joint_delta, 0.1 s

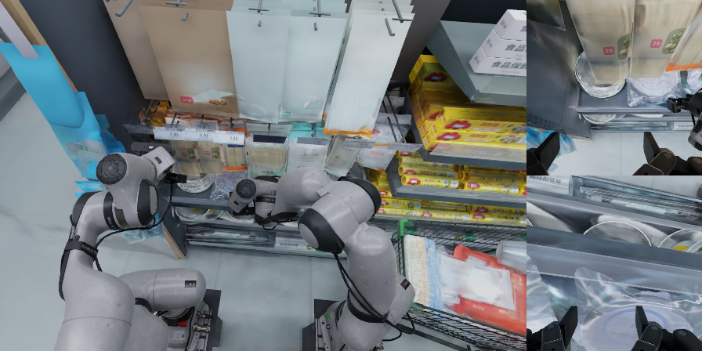R joints 43 30 -3 -119 -55 166 -99, 491 128 69, 43 9 -90, -19 98 0, 65. L joints 8 -64 5 -164 -2 128 12, 349 367 394, 50 0 -87, 0 -100 0, 89. Camera -135 24 1196, 55 2 -83, 8 -100 3

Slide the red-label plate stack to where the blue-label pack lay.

R496502503501502502495499
